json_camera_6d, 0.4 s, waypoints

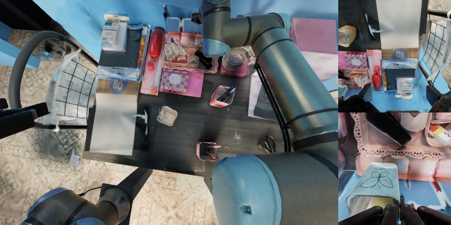R 163 -404 608, 13 -32 94, -99 -9 11, 3. L -293 -15 276, 13 -34 93, -99 -12 9, 88. Camera 688, -7 -16 -98
{"right": {"position": [0.163, -0.404, 0.608], "rotation": [-0.048, 0.943, 0.330, -0.990, -0.088, 0.108], "gripper": 0.003}, "left": {"position": [-0.293, -0.015, 0.276], "rotation": [-0.082, 0.932, 0.353, -0.989, -0.121, 0.090], "gripper": 0.088}}

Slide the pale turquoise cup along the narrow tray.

{"right": {"position": [0.177, -0.401, 0.609], "rotation": [-0.042, 0.940, 0.340, -0.989, -0.086, 0.116], "gripper": 0.000}, "left": {"position": [-0.293, -0.015, 0.276], "rotation": [-0.082, 0.932, 0.353, -0.989, -0.121, 0.090], "gripper": 0.088}}
